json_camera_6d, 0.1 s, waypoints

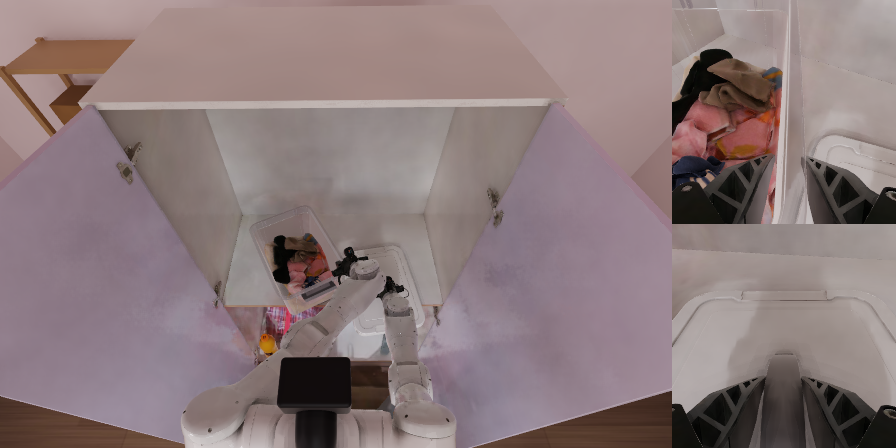R 195 248 1418, -13 -34 93, 99 -13 9, 25. L 22 148 1293, -34 -12 93, 89 -36 28, 19. Camera 1312, -1 -63 -78
{"right": {"position": [0.195, 0.248, 1.418], "rotation": [-0.090, -0.933, -0.349, 0.987, -0.130, 0.094], "gripper": 0.025}, "left": {"position": [0.022, 0.148, 1.293], "rotation": [-0.299, -0.926, -0.232, 0.891, -0.358, 0.281], "gripper": 0.019}}

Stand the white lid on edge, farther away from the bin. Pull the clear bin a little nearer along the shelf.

{"right": {"position": [0.195, 0.248, 1.418], "rotation": [-0.089, -0.933, -0.348, 0.987, -0.130, 0.097], "gripper": 0.000}, "left": {"position": [0.023, 0.148, 1.292], "rotation": [-0.311, -0.923, -0.228, 0.889, -0.367, 0.273], "gripper": 0.000}}
